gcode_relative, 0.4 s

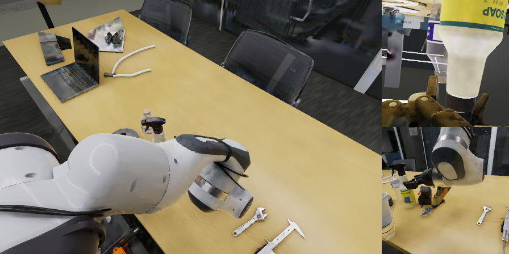R 437 211 164, -2 98 -19, -99 -4 -11, 69. Camera 182 -212 805, 43 51 -75, 76 -65 0

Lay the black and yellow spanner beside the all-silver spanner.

G91 G1 X-4.1 Y-15.3 Z-10.2 A-11.2 B-7.6 C10.6 S69.4
